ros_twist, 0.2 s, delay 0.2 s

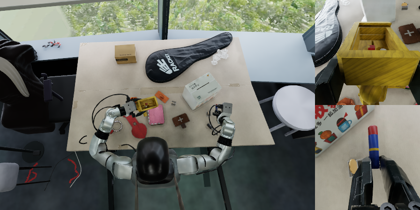R 284 -379 62, 67 0 -74, -16 -97 -15, 12. L 314 52 161, 33 -88 -35, -94 -27 -23, 62. Camera 3 -15 1039, 33 -2 -94, -6 -100 0

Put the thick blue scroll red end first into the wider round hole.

right_twist: {linear: {x: -0.031, y: 0.051, z: 0.050}, angular: {x: -0.44, y: -0.44, z: 0.32}}
right_gripper: {position: 0.000}
left_twist: {linear: {x: 0.000, y: 0.000, z: 0.000}, angular: {x: 0.00, y: 0.00, z: 0.00}}
left_gripper: {position: 0.021}
